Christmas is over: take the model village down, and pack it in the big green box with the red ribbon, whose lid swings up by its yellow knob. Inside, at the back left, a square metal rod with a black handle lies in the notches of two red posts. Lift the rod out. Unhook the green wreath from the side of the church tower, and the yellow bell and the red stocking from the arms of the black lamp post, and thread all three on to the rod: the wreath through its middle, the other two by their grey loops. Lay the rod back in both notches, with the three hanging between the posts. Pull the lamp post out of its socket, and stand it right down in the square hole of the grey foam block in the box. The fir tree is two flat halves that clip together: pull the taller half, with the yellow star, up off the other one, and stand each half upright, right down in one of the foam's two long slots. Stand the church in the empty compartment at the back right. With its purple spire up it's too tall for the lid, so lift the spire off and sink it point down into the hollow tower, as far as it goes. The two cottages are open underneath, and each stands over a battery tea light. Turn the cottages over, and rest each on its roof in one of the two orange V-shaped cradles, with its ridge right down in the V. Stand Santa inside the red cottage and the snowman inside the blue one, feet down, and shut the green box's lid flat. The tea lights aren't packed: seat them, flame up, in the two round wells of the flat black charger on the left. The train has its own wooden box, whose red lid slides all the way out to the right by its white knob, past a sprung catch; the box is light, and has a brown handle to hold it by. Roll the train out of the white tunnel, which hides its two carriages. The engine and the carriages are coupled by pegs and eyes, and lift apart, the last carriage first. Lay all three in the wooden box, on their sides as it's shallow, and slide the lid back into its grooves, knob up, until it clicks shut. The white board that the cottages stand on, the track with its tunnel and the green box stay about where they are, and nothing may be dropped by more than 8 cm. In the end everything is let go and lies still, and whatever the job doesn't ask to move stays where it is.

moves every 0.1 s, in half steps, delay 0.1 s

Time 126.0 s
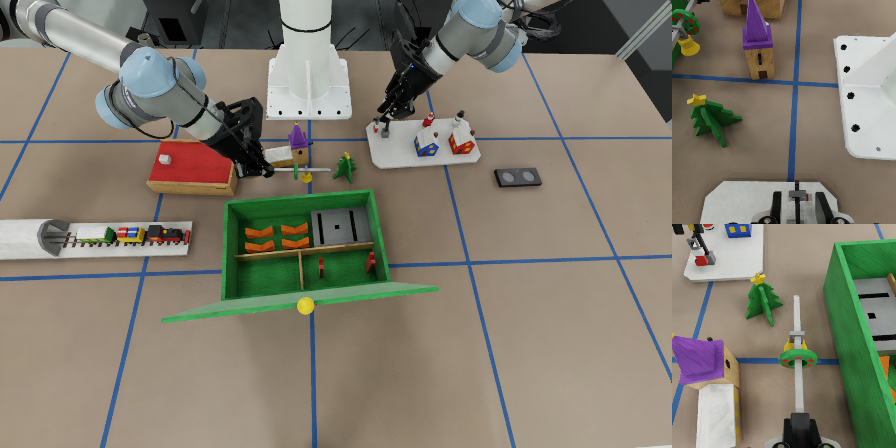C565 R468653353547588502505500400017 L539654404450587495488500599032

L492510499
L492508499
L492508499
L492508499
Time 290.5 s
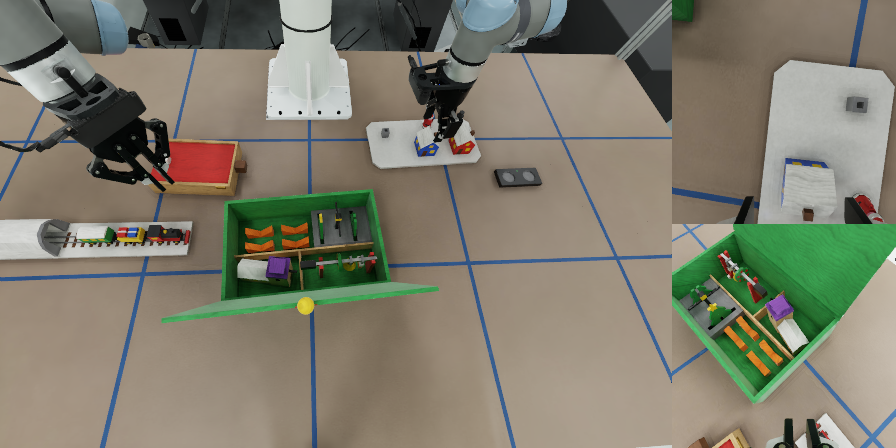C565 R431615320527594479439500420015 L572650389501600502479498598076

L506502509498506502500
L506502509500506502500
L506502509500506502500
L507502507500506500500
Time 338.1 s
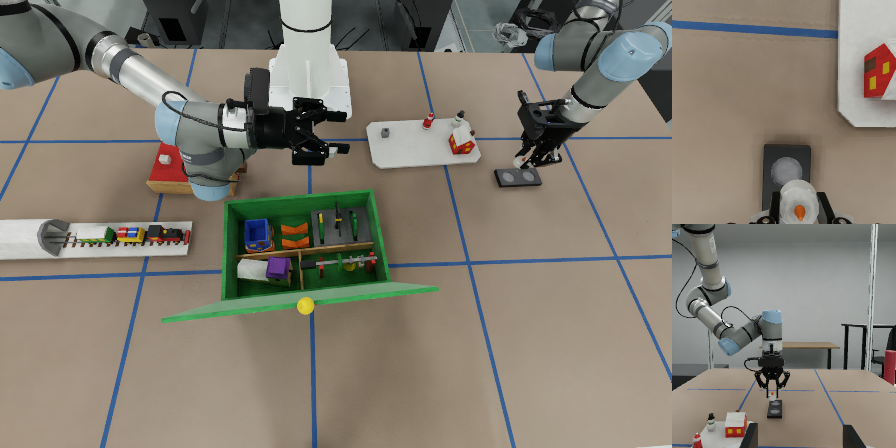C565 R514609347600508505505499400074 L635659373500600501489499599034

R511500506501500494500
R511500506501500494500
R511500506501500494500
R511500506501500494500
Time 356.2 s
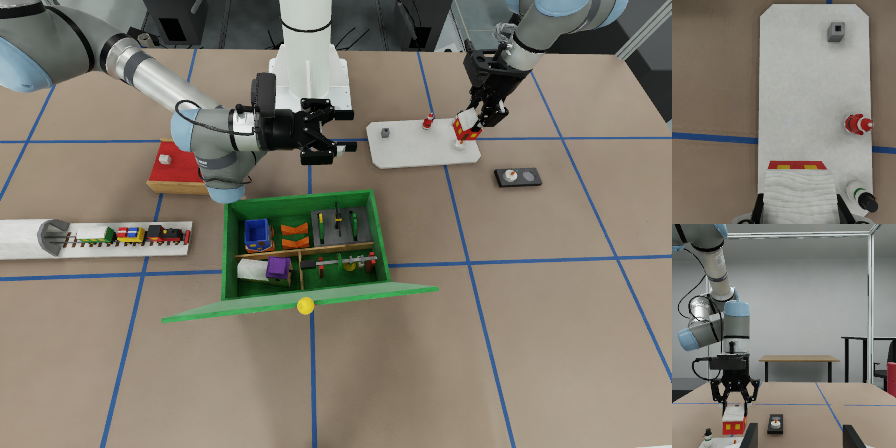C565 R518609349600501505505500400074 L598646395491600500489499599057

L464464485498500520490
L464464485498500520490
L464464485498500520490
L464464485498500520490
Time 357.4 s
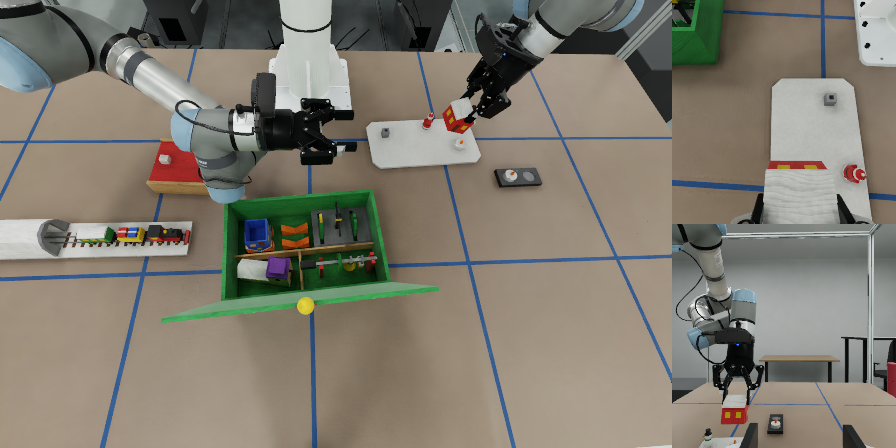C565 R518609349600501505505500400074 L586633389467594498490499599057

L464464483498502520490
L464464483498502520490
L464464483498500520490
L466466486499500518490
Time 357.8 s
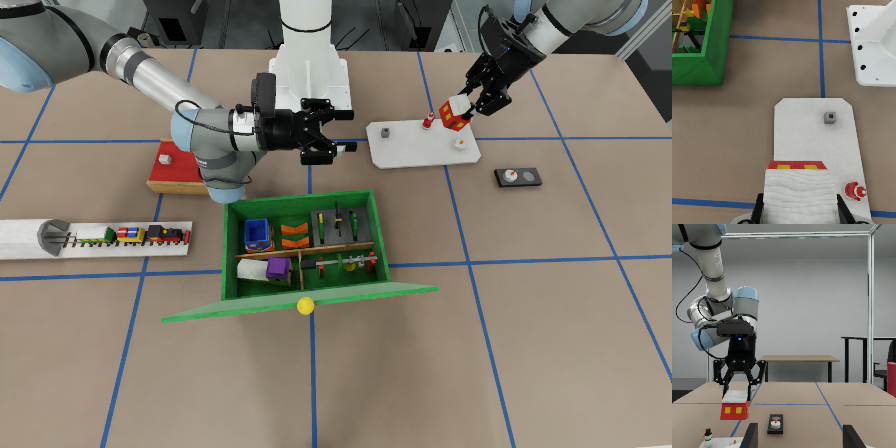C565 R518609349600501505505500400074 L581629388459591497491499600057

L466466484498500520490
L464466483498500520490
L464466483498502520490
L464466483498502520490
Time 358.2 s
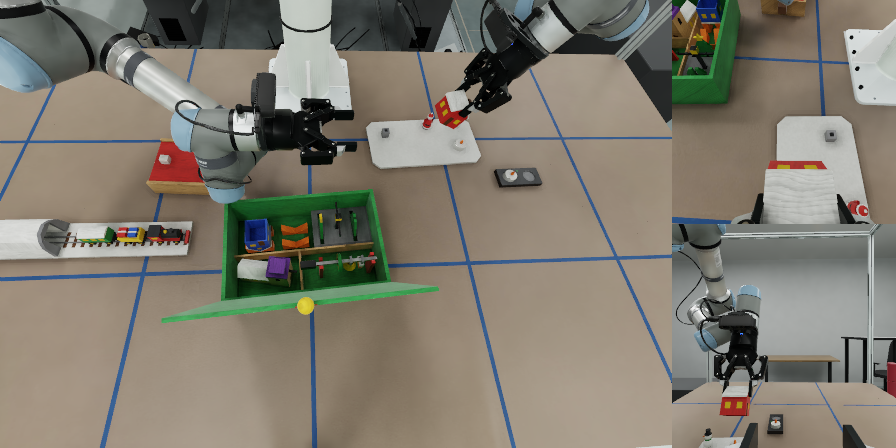C565 R518609349600501505505500400074 L577625386452588497490498600057

L465466481498502520490
L465466481498502520490
L468472484499500518490
L469472482498500520490
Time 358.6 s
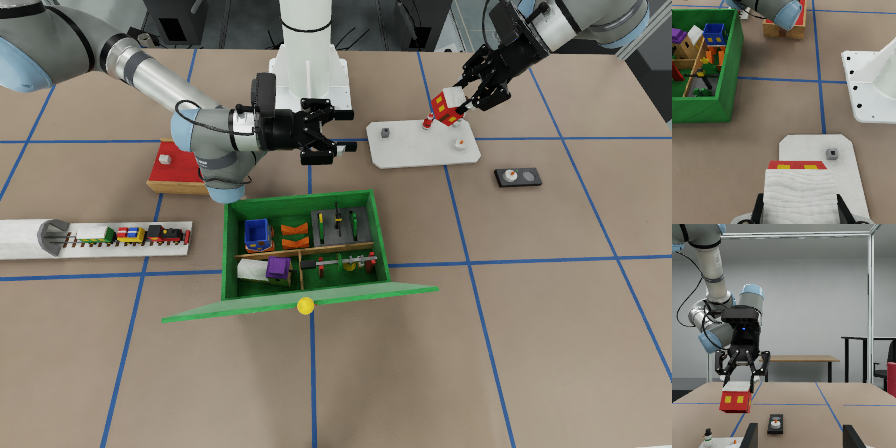C565 R518609349600501505505500400074 L573621384445583497491498600057

L467474482498500520490
L465474479498500522490
L463472479498500522490
L464472477498502524490
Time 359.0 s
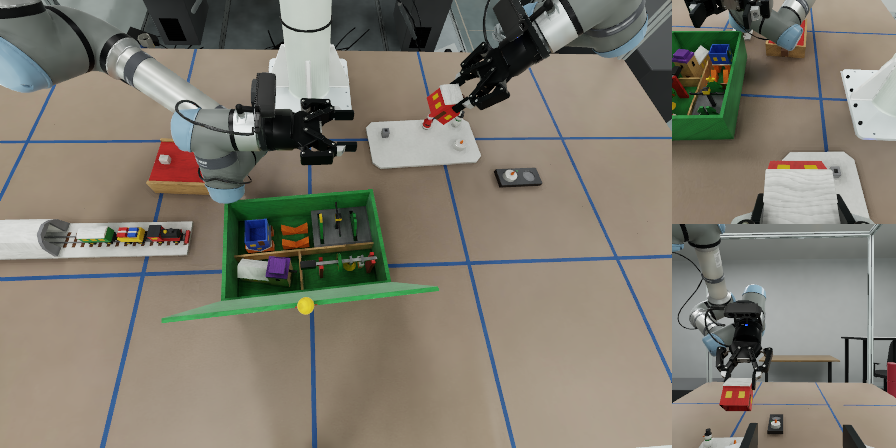C565 R518609349600501505505500400074 L569618382438578496491498600057

L465474479498502522490
L464476477498502524490
L464478475498502524490
L462478473498500524490
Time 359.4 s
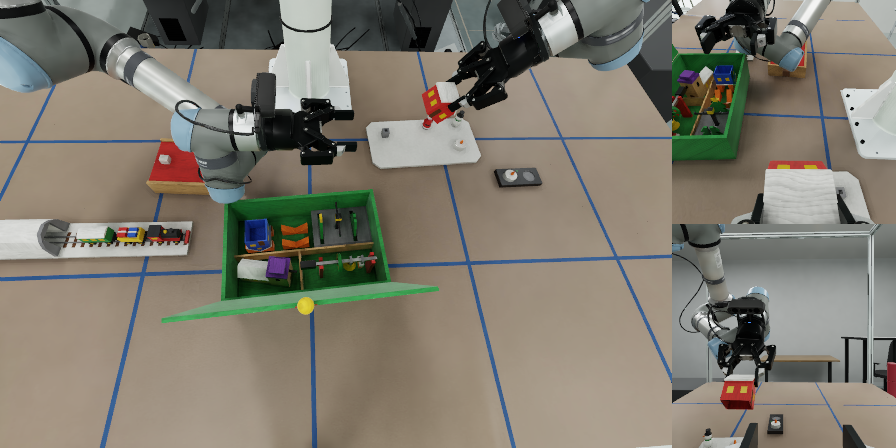C565 R518609349600501505505500400074 L565614379431572496492498600057

L462478473497500526490
L460478472497500526490
L467484478498500522490
L468486476498502522490
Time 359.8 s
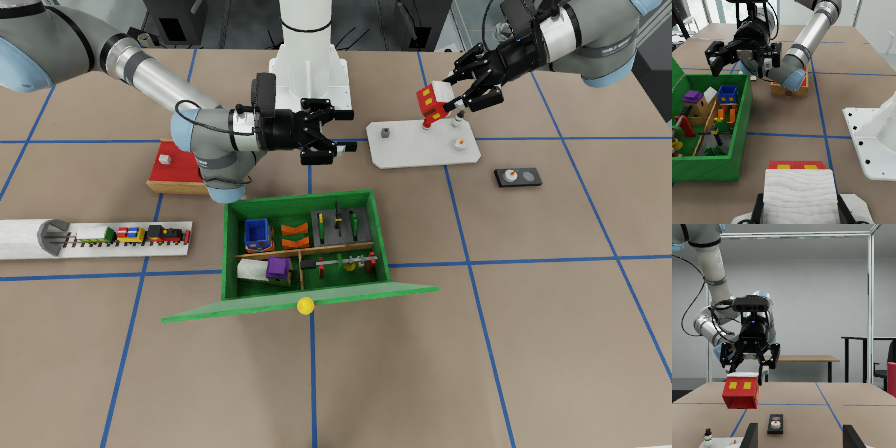C565 R518609349600501505505500400074 L561612376423564495492498600057

L468488474498502522490
L467490470498502524490
L465490469497500526490
L463490467497500526490
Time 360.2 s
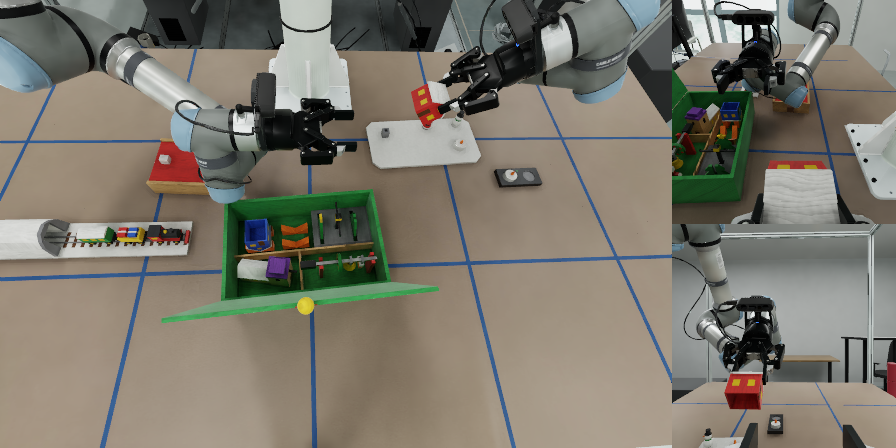C565 R518609349600501505505500400074 L557610373418557495493498600057

L463492467497500526490
L461494466497500526490
L461496466499502528490
L462498464499502528490
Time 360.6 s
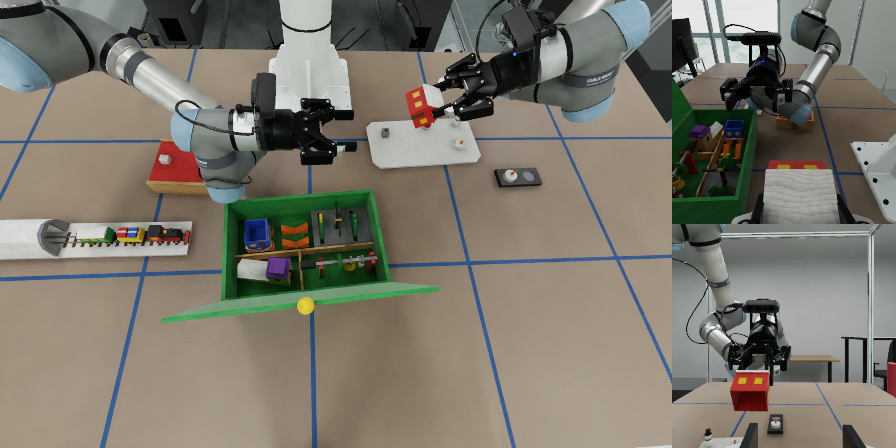C565 R518609349600501505505500400074 L553609369412548494493499600057

L463498467499502528490
L463498467497502528490
L463498467497502528490
L464498465497500528490
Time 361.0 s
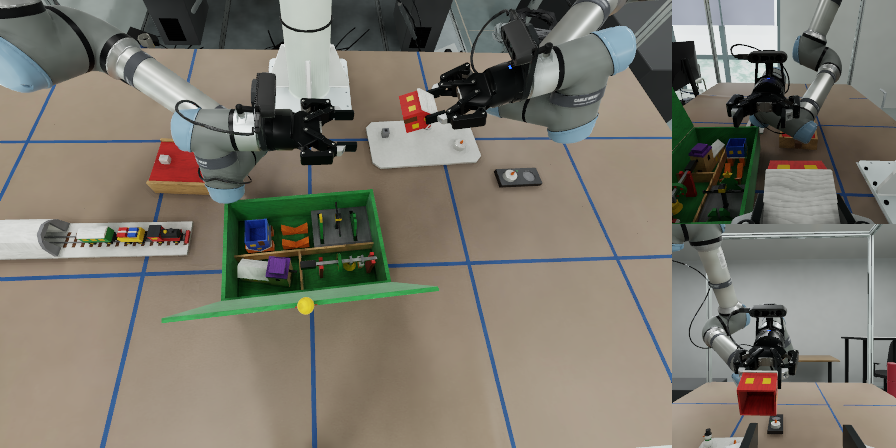C565 R518609349600501505505500400074 L549609364407537495494499600057

L464498465497500528490
L463498467499500526490
L472498475498500520490
L474500477499502518490
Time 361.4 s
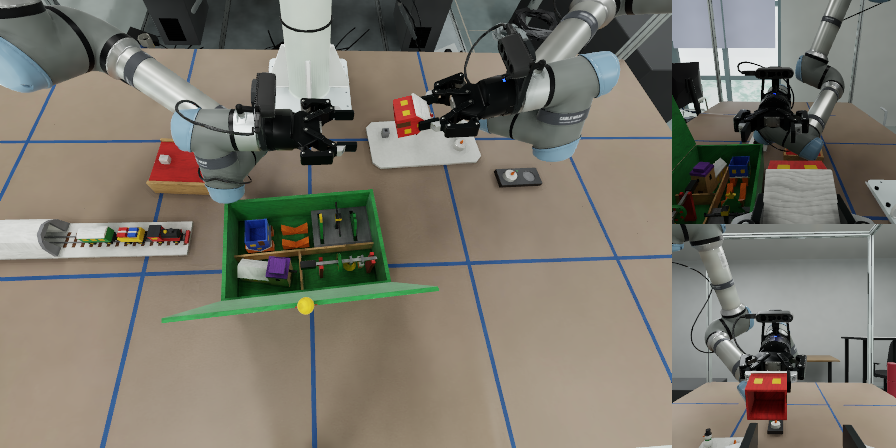C565 R518609349600501505505500400074 L544609360404526494494499600057

L476500477499502518490
L476500477499502518490
L475500479499502518490
L475498479499500518490
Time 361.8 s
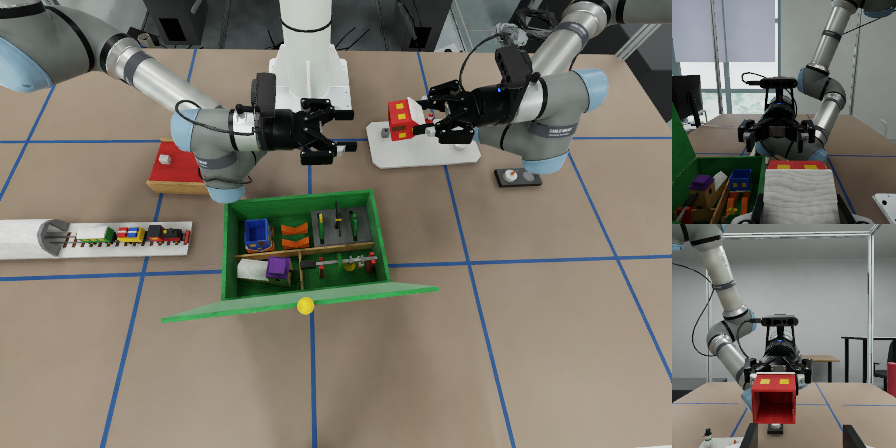C565 R518609349600501505505500400074 L542609357402519495495499600057

L477498482499500516490
L479498482499500514490
L481500484499500514490
L482500487500500512490
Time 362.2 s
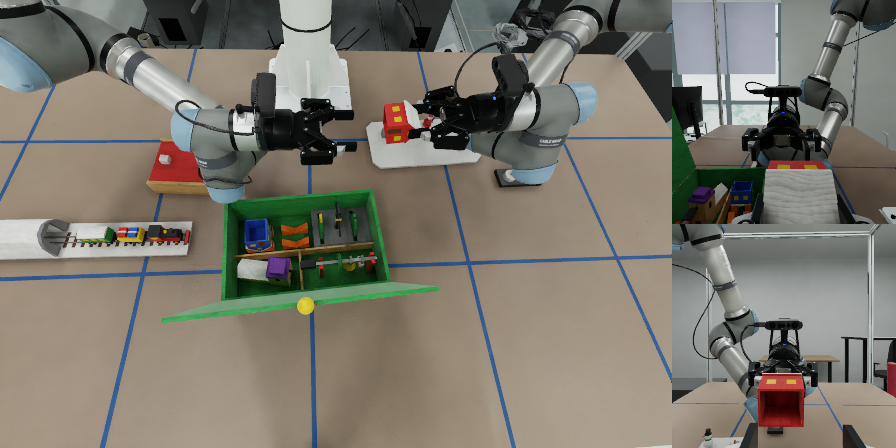C565 R518609349600501505505500400074 L539608355401513495495500600057

L484500489500500510490
L486500489500502510490
L488500490501502508490
L489500492499502508490
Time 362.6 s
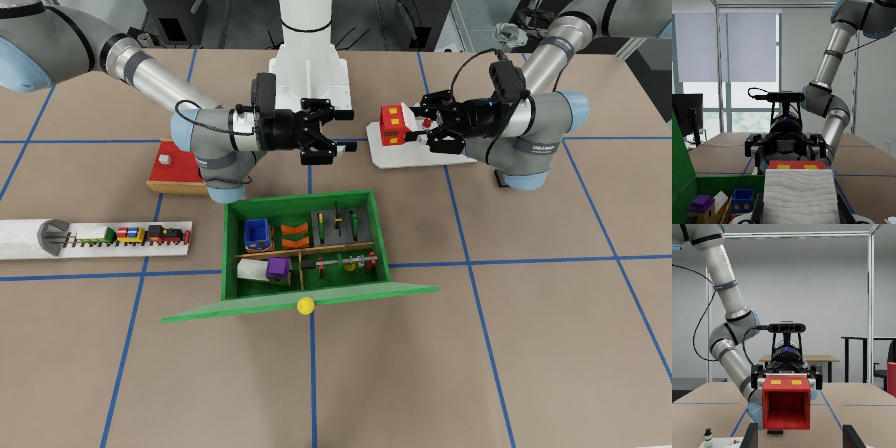C565 R518609349600501505505500400074 L538608354401509495495499600057

L489500492499500508490
L491500492499500508490
L491500494499500506490
L491500494
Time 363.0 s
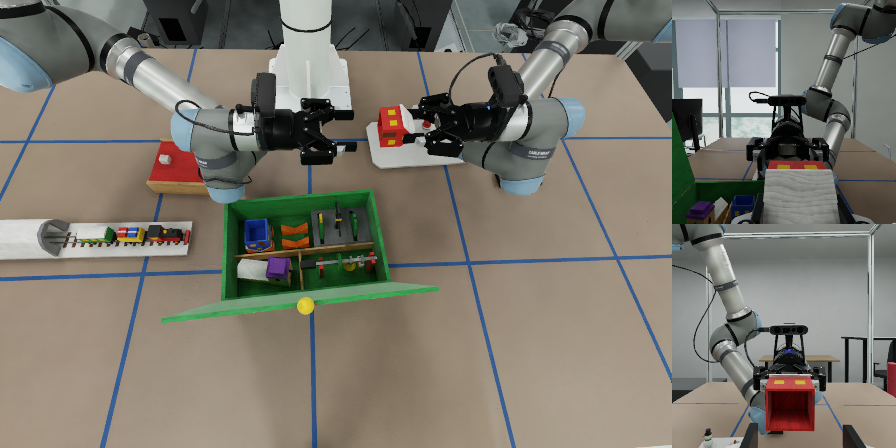C565 R518609349600501505505500400074 L537608353400506495495500600057

L491500494501500506490
L491500494
L491500494
L491500494499500506490
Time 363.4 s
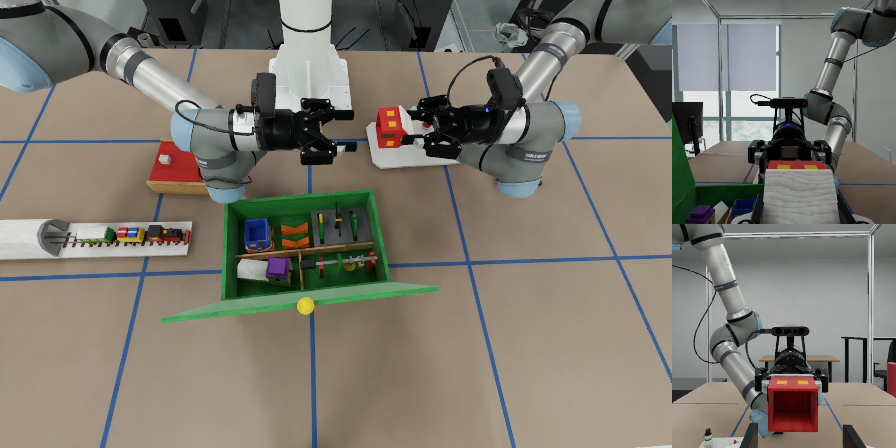C565 R518609349600501505505500400074 L536608352400504495495500600057

L491500496
L492500497499500506490
L492500497
L492500497
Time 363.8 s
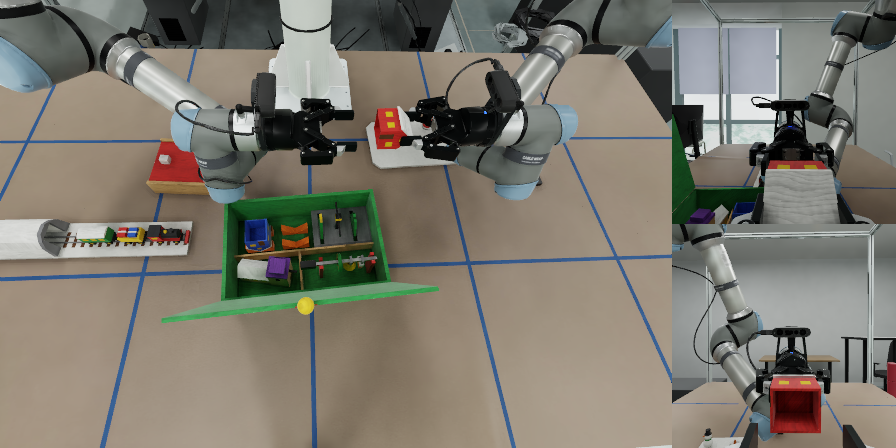C565 R518609349600501505505500400074 L535608351400502495495500600057

L492500497
L494502497
L496502499
hold
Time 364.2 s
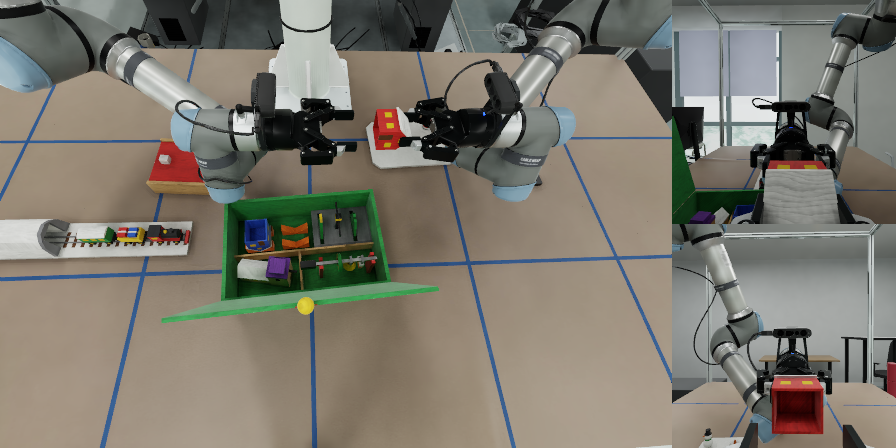C565 R518609349600501505505500400074 L535608351400501495495500600057

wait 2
R510500500
R518498499500500498500
R526498501
R530498501499500496500
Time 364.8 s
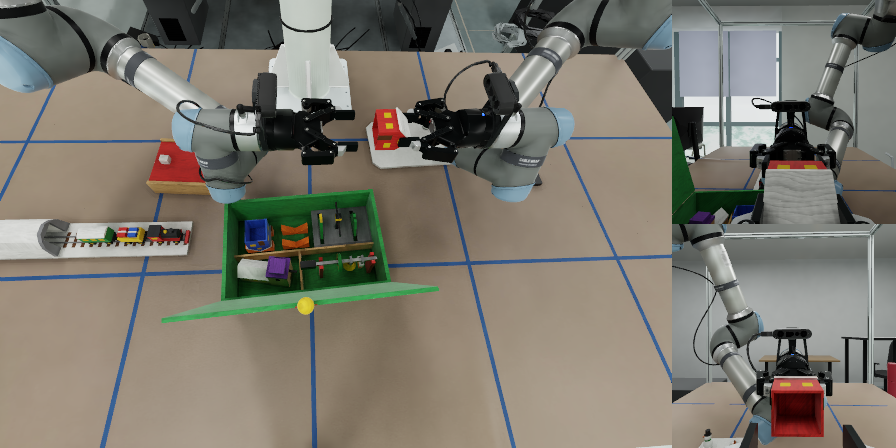C565 R519608349600500505505500400074 L535608351400501495495500600057

R526498501
R526498501
R524500500
R524500502
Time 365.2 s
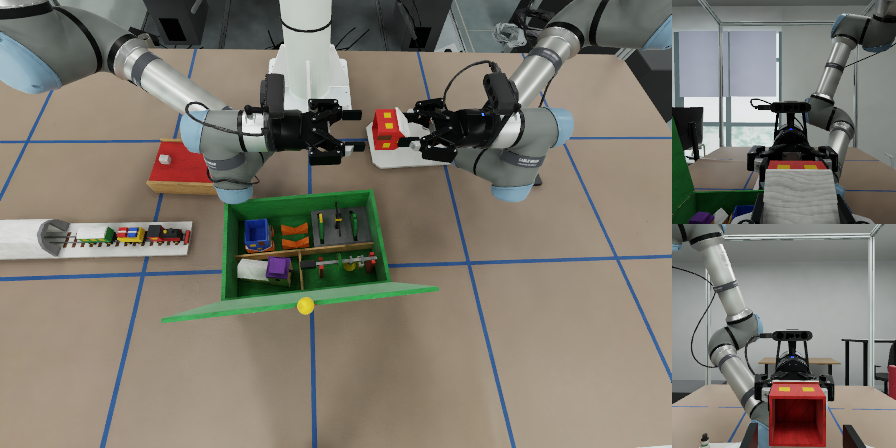C565 R522608349600499505505499400074 L535608351400501495495500600057

R524500502
R522500502
R520500502
R518500501
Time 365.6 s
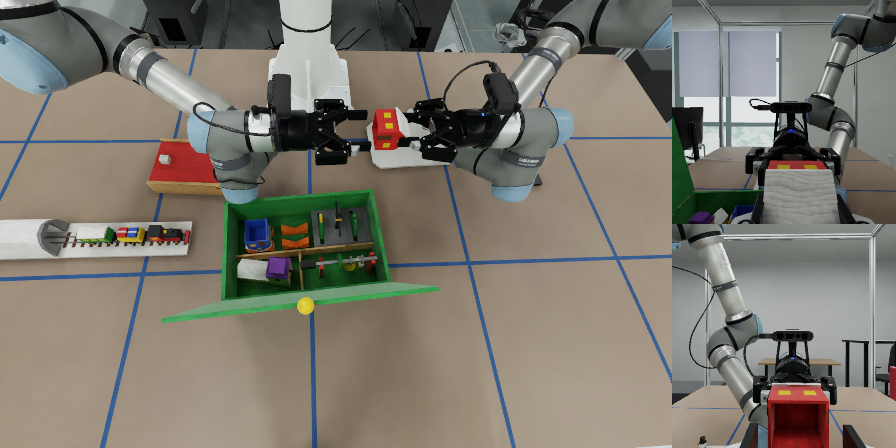C565 R525608349600499505505499400074 L535608351400501495495500600057

R516500501
R514500501
R514500501
R512500500
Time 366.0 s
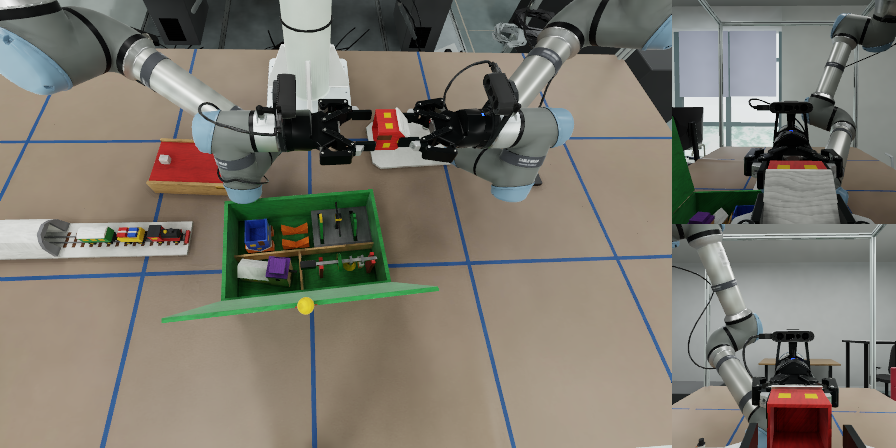C565 R527608349600499505505499400074 L535608351400501495495500600057

R512500500
R510500500
R510500500
R510500500
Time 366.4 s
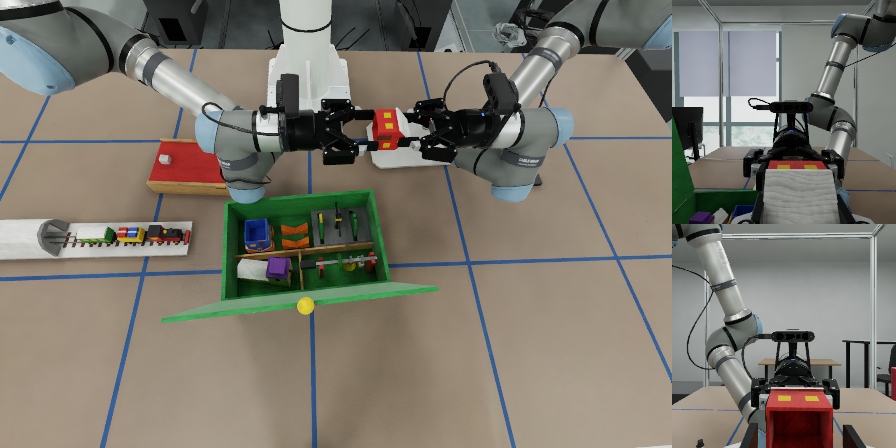C565 R528608349600499505505499400074 L535608351400501495495500600057

R510500500
R508500499
R508500499
R508500499
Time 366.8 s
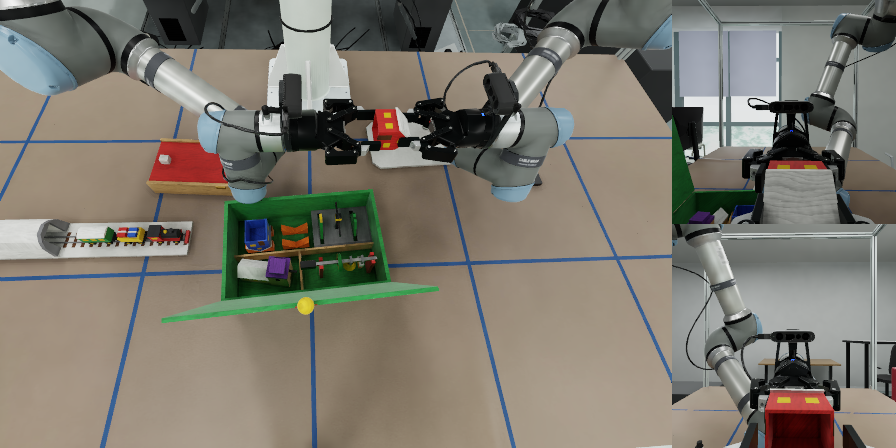C565 R529608349600499505505499400074 L535608351400501495495500600057

R510500502
R510500502
R508500501
R506500501
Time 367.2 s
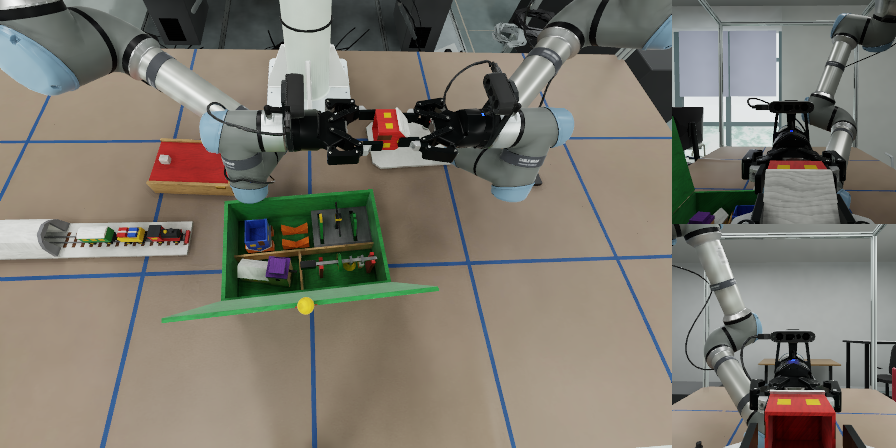C565 R530608349600499505505499400074 L535608351400501495495500600057

R504502501
R502502498500500500460
R502502498500500500460
R500500500500500500460
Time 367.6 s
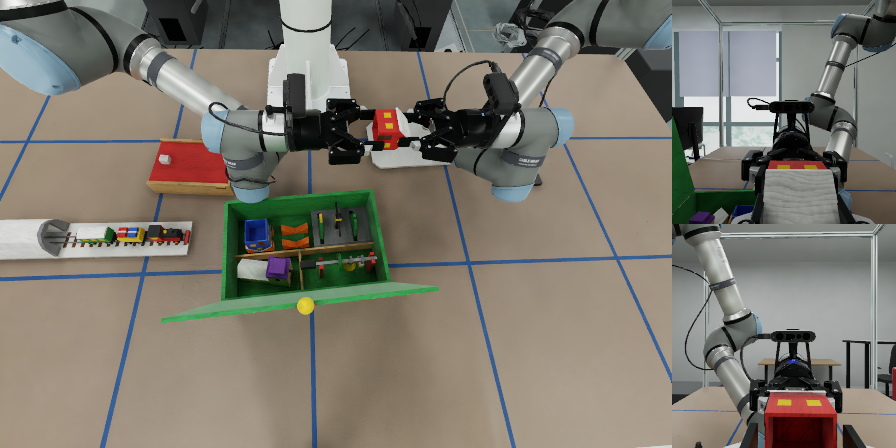C565 R530608349600499505505499400074 L535608351400501495495500600057

hold
R500498500500500498460
R500498500500500498460
R500500500500500498460
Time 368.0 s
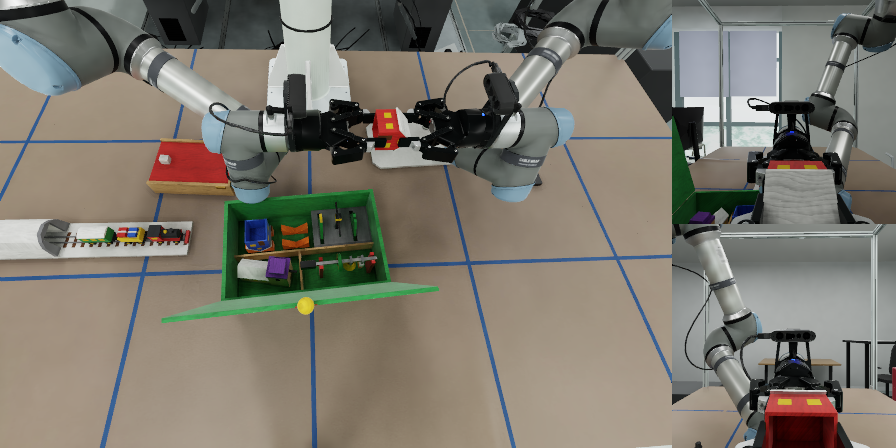C565 R530608349600499505505499400057 L535608351400501495495500600057

R500500500500500500460
hold
hold
hold
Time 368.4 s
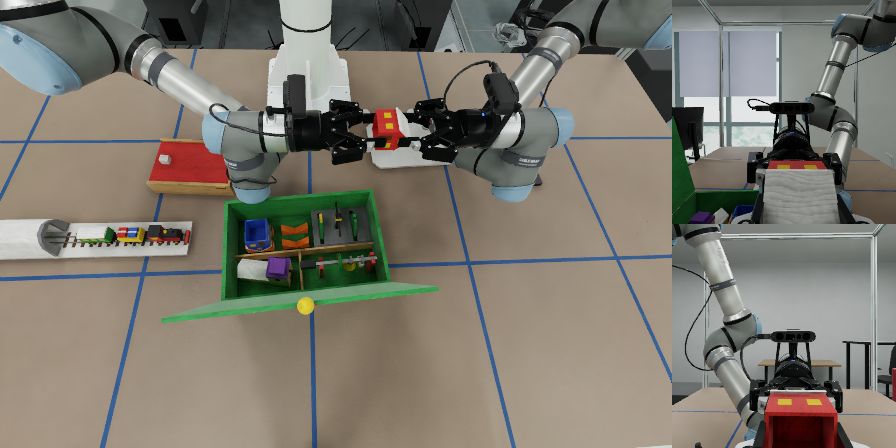C565 R530608349600498505505499400057 L535608351400501495495500600057

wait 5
L498500500500502502519
L498500500500502502519
L498500500500502502519
L498500500500500500519
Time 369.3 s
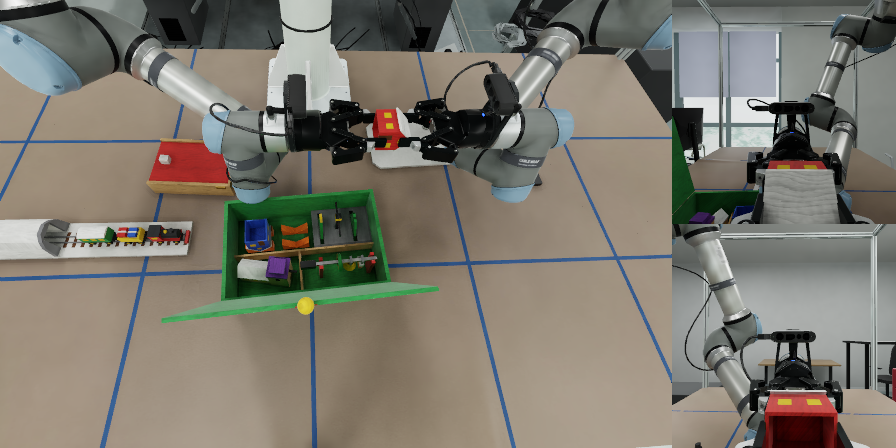C565 R531608349600498505505499400057 L535608351400500495495500600057

L498500500500500500519
L500500500500500500505
hold
hold
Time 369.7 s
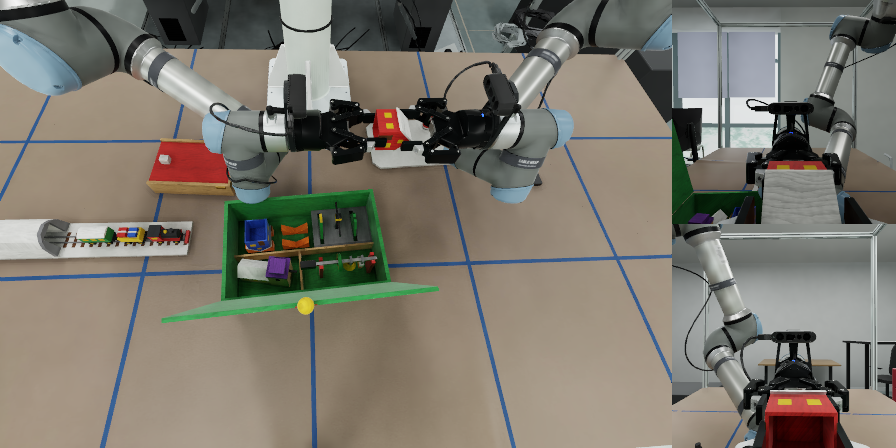C565 R530608349600499505505499400057 L535608351400500496496500600076

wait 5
R489500496500500502490 L512500500
R479500494499500504490 L524500500
R467500492499500508490 L536500501
R461500491500500510490 L545502500
R461500491500500510490 L544502502
R465500490500500512490 L544508506501498494478
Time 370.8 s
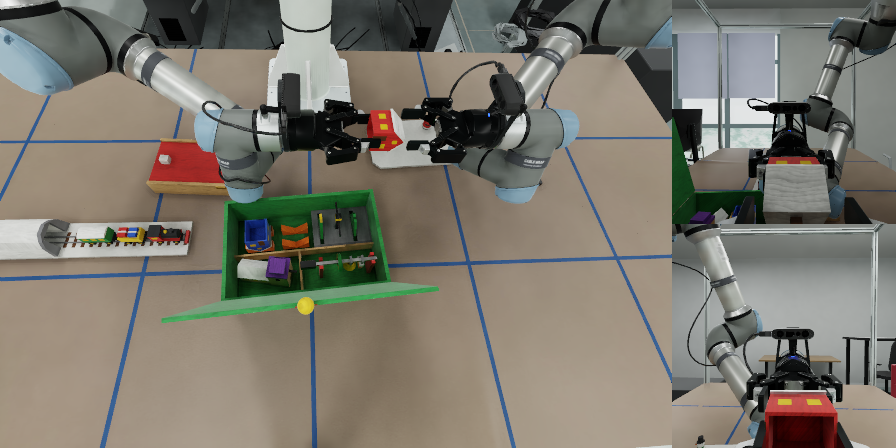C565 R527609349600502505505499400057 L539608351400500496496500600076

R470500486499498516490 L543512510502498490478
R474500485499498518490 L542516514503498486478
R477500483498498522490 L542518516501500484490
R479500484498500522490 L541520518501500482487
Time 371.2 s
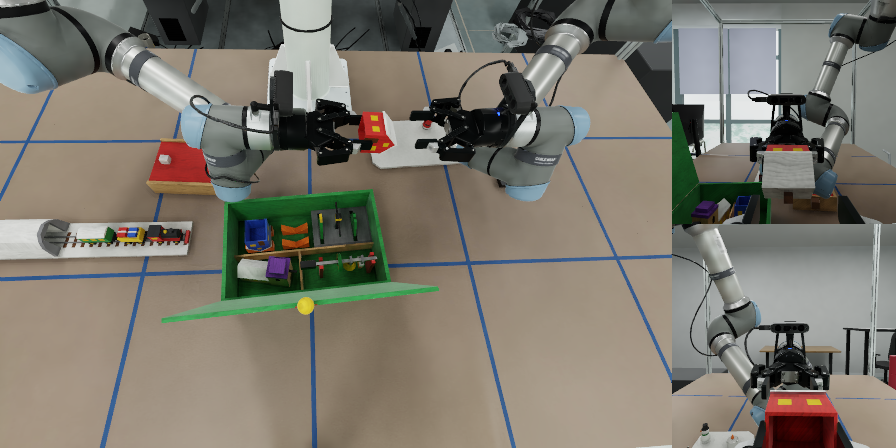C565 R523609347599509506506499400057 L544610352400504495495499600054

R481500484498500522490 L539520517501500482500
R479500484498500522490 L537522519502500480500
R479500482498500524490 L537524521502500478500
R477502482497500526490 L534526523502498476500
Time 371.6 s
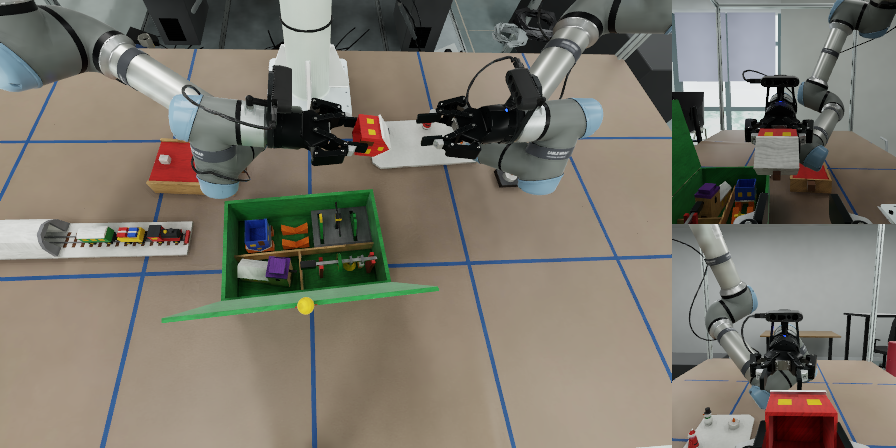C565 R521609345598518506506499400057 L548612355401512495495499600054

R477502482497500526490 L534528525503498474500
R477502482497500526490 L534530525503498474500
R483500485498500520490 L527522519502500480500
R481500484498498520490 L527522519502500480500
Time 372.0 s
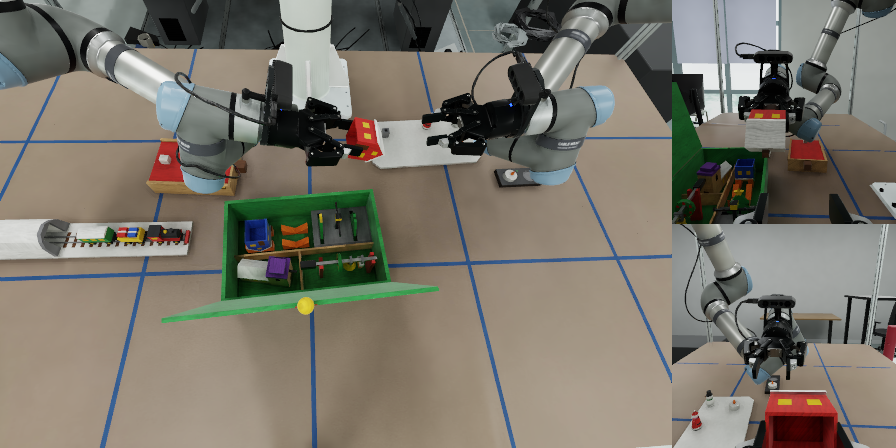C565 R518609343596529506506498400057 L552616358403522495494499600054

R481500484498498522490 L527524521502500480500
R479500484498498524490 L529526522502500478500
R477500482497500526490 L530528524500500476500
R477500482497500526490 L532528524501500474500
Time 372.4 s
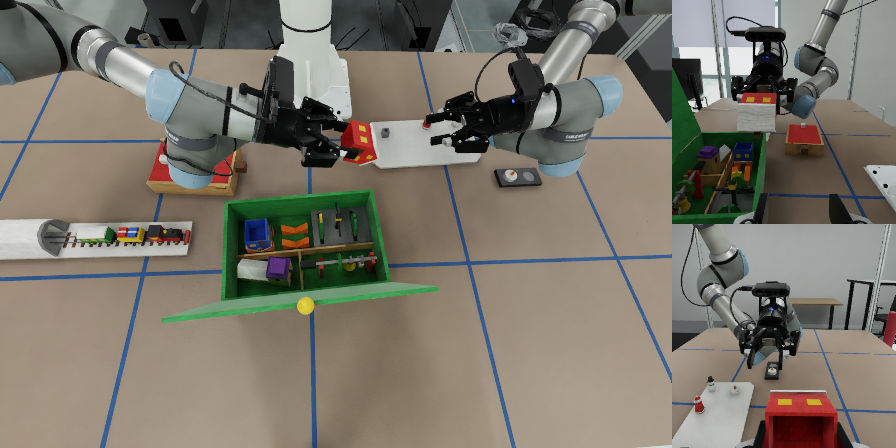C565 R516609341593537506507498400057 L555619360405530495494499600054

R481500484498500520490 L525522519502500480500
R481500484498500520490 L527522519502498480500
R481500484498500520490 L527522521502498480500
R479500484498500524490 L531526522502498478500
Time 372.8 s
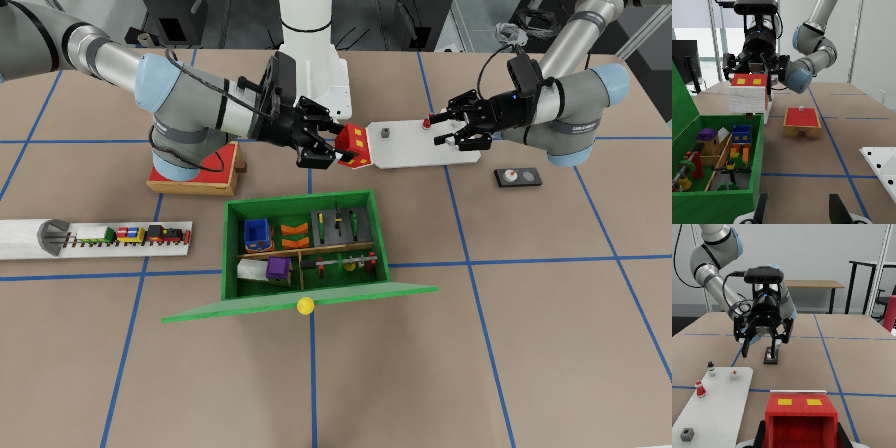C565 R513609340589546506507498400057 L559621362408539495494499600054

R477500483497500526490 L532528524502500476500
R477502482497498526490 L532530526503500474500
R480500486498498520490 L524524523502500480500
R481500484498498520490 L524524523502500480500
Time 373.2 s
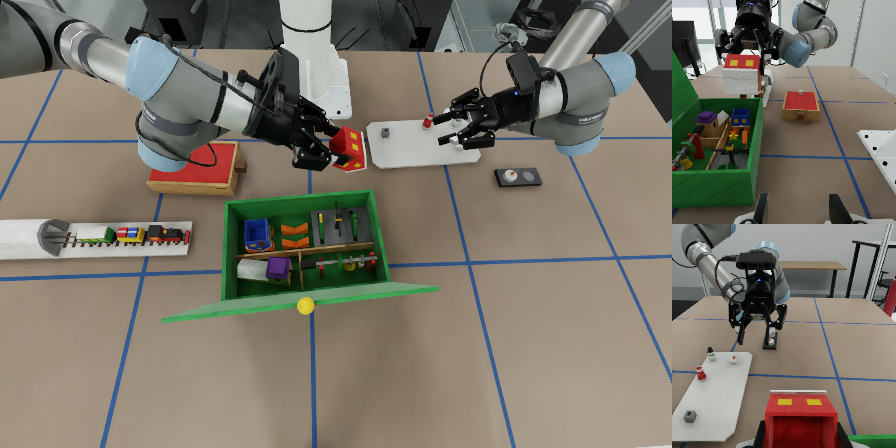C565 R511610338583555506508498400057 L562625365412548495493499600054

R481500484498500520490 L526524523502500480500
R479500484498500524490 L528526525502500478500
R477500482497500526490 L530528526502500476500
R475500481499500526490 L532530526503500474500
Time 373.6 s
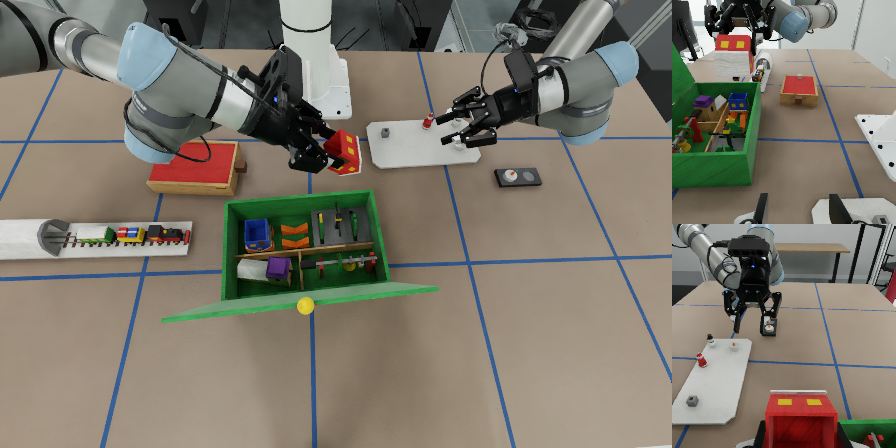C565 R508610336578562505508498400057 L565627368417555495493499600054

R480500486498500520490 L525522521502500480500
R482500487498500520490 L527524521502500480500
R483498485498498520490 L526524523502500480500
R481498484498498522490 L528526525502500478500
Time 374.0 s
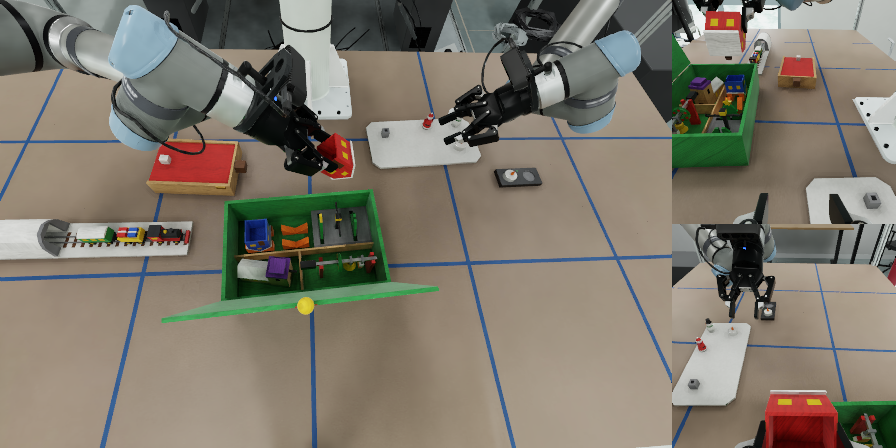C565 R505611334572569505509498400057 L569630370422562495493499600054

R479498482498498524490 L532528526502498476500
R479498482497500526490 L532528526503498474500
R484496485498500520490 L527522521502498480500
R484500485498500520490 L527522521502500480500
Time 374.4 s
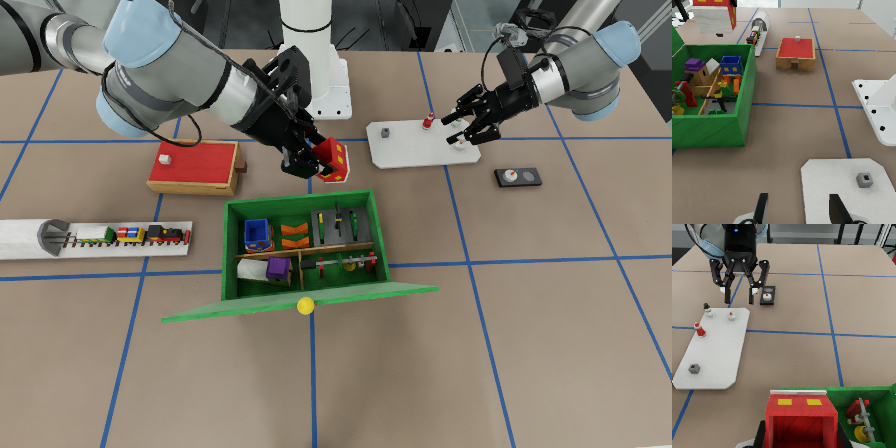C565 R503611332564576505509498400057 L572634373428570495492499600054

R483504485498500522490 L526524523502500480500
R481508484498498524490 L528526523502500478500
R479510484498498524490 L532528526502500476500
R477510482497498526490 L534530527503500474500
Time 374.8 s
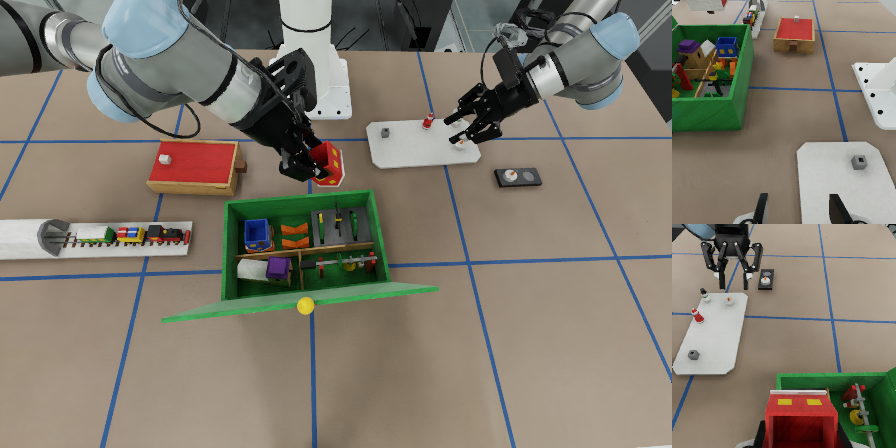C565 R500612330557582505510499401057 L575636376435575496492499600054

R483508485498500520490 L527522521502500480500
R483514485498500520490 L527522521502500480500
R483520485498500520490 L526524523502500480500
R481526482498500522490 L530526524502498478500
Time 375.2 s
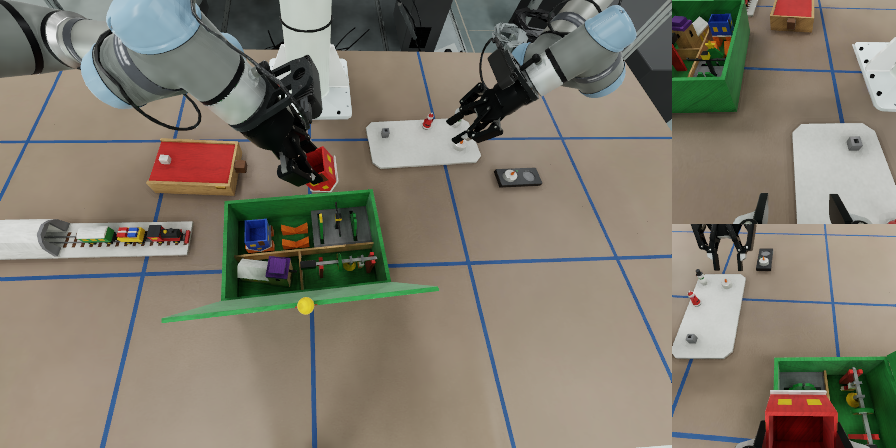C565 R498614329549587504510499401057 L579639378442581496492499600054

R479532482498498524490 L532528526502498476500
R477536482497498526490 L534528527503498474500
R483530485496498522490 L527522521502500480500
R486532487498500520490 L525520521501500482500
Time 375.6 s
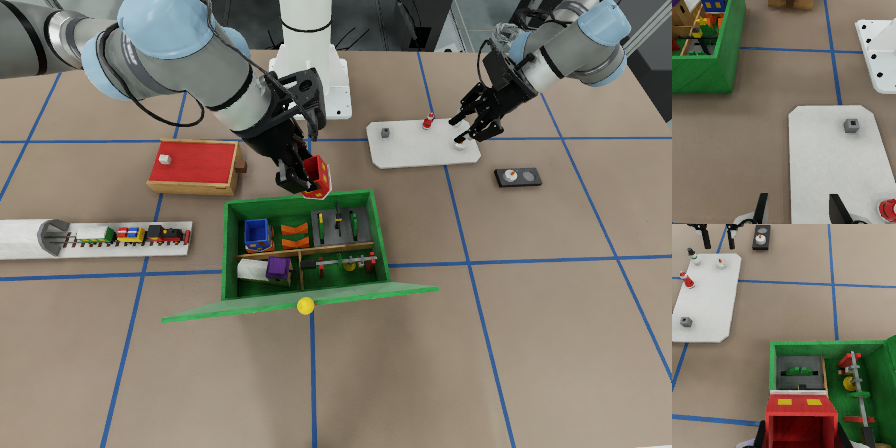C565 R495617326540592503511499401057 L582643381450586496491499600054

R488534490499500518490 L523518518501500484500
R488538490499500518490 L523520518503500482500
R486542489499500518490 L523520520503500482500
R486544489498498520490 L525520521503500482500
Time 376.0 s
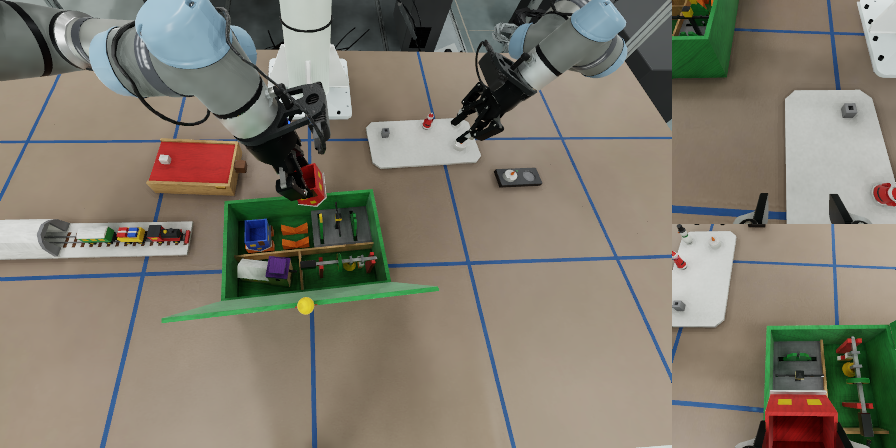C565 R493621325533594503511499401057 L585645383456590497491499600054

R484546489498498520490 L525520521501500482500
R484546489498498520490 L525520521502500480500
R489536492499500514490 L519516516501500486500
R489536492497500514490 L519516516501500486500
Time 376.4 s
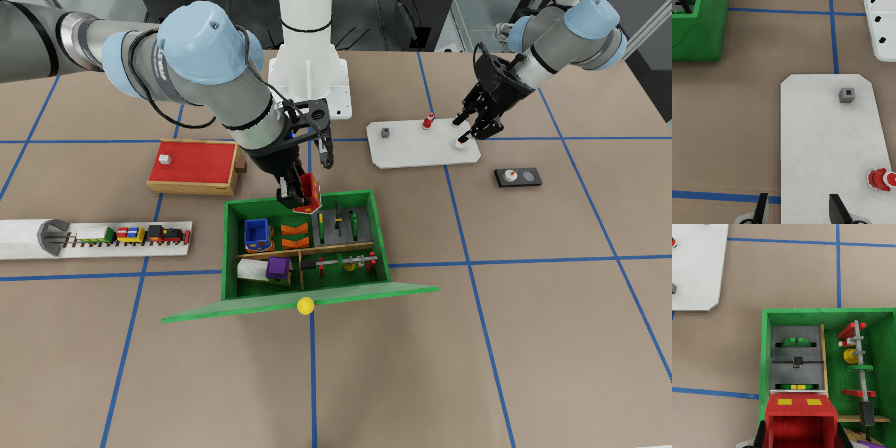C565 R491626323525597502512499401057 L588647385463593498491499600054

R489538492497500514490 L519516516501500486500
R490540490499500516490 L519518516501498484500
R488544490499498516490 L521518518501498484500
R488546490499498518490 L523518518501498482500
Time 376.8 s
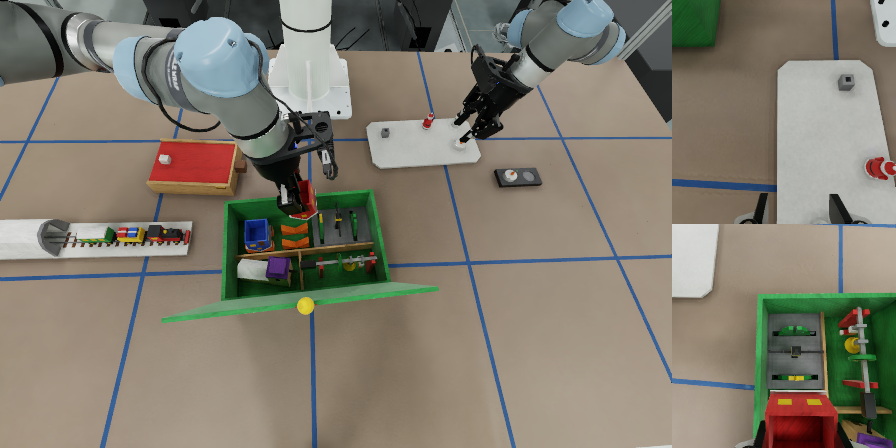C565 R489631322520598501512499401057 L590649387468595498490499600054

R488546490499498518490 L523518518503500482500
R488546490499500518490 L523518518503500482500
R487542492499500516490 L521518516503500484500
R489540492499500516490 L523518518501500484500
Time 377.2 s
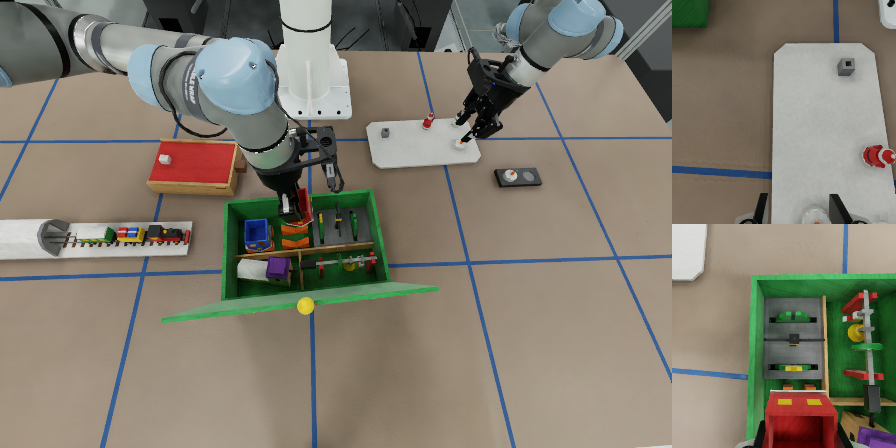C565 R487636321512599501512500401057 L593651389475597498490499599054

R489538492499500514490 L523520518501500482500
R491536492497500514490 L525520521501500482500
R491532492498498512490 L523518518501500482500
R493530495498498512490 L523518518501500484500
